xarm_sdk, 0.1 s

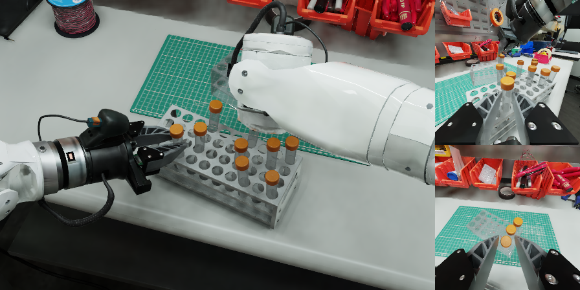R 624 32 136, 73 3 -69, 4 -100 0, 27. L 483 167 102, 60 -73 -32, -76 -64 3, 15. Camera 13 0 765, 58 13 -80, 21 -98 0
right.set_servo_cartesian([624.4, 32.3, 136.0, 179.6, -46.6, 2.7])
right.set_gripper_position(283)
left.set_servo_cartesian([483.4, 167.5, 102.5, 174.4, -71.4, -44.6])
left.set_gripper_position(157)

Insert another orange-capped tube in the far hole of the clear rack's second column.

right.set_servo_cartesian([615.1, 36.4, 166.6, 180.4, -46.6, 7.2])
right.set_gripper_position(340)
left.set_servo_cartesian([484.7, 170.4, 116.0, 172.6, -71.6, -42.9])
left.set_gripper_position(79)
